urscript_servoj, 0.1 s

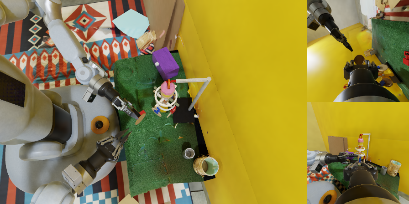R joints -55 2 -36 138 50 13 22, 355 -113 212, 74 58 -34, 62 -78 0, 13. L joints 41 -38 47 -114 69 20 -14, 400 -62 190, 62 -78 -1, 27 22 -94, 56. Camera 422 -247 848, 7 34 -94, 98 -19 0
servoj([-0.9565, 0.0408, -0.6227, 2.4014, 0.8714, 0.2309, 0.3871]) # right
rq_move(223) # right
servoj([0.7187, -0.6689, 0.8176, -1.9912, 1.2081, 0.3440, -0.2388]) # left
rq_move(115) # left

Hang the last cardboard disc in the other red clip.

servoj([0.7153, -0.6662, 0.8127, -1.9900, 1.2047, 0.3398, -0.2400]) # left
rq_move(142) # left
